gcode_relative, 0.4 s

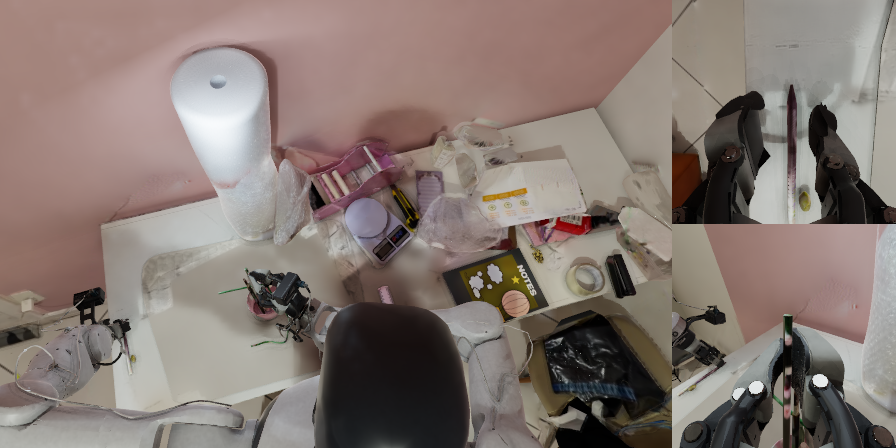R 350 255 262, 44 88 18, 89 -42 -16, 5. L 241 644 27, 36 16 -92, 40 -92 0, 32. Camera 66 53 1303, 38 1 -92, 8 -100 2

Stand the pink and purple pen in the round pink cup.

T1 G91 G1 X-1.2 Y-0.4 Z-14.4 A-0.1 B0.0 C0.0 S0.0
T2 G91 G1 X0.5 Y-1.9 Z-5.5 A0.0 B0.0 C0.0 S33.2
